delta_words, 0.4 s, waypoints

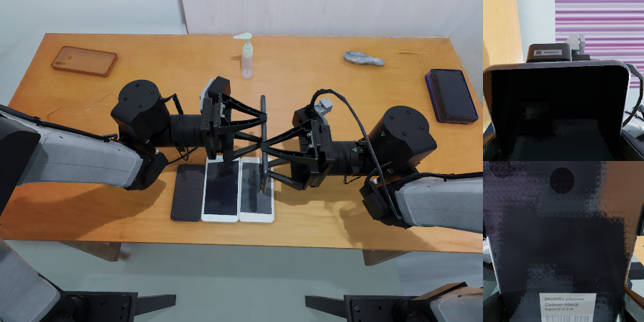R 45 387 190, -100 1 1, 1 100 -3, 74. L 27 390 243, 100 -2 -1, -2 -100 2, 74. Camera 554, 0 90 43, 100 0 0

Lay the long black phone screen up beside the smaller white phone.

R left 2 up 2 away 2 tipaway 1 open 20 L right 3 down 1 near 6 tipaway 0 close 15
